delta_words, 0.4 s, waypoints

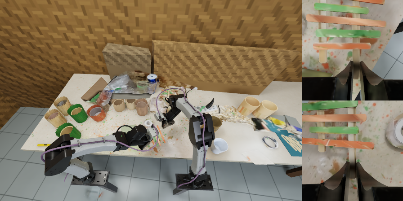R 91 784 427, -59 74 -33, -46 3 89, 10. L -10 792 318, 64 69 34, 45 2 -90, 10. Camera 903, 1 76 65, 100 -1 0

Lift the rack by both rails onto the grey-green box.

R left 58 up 53 away 27 tipaway 3 cw 10 tipright 1 close 10 L left 64 up 59 away 21 tipnear 1 cw 12 tipright 1 close 10
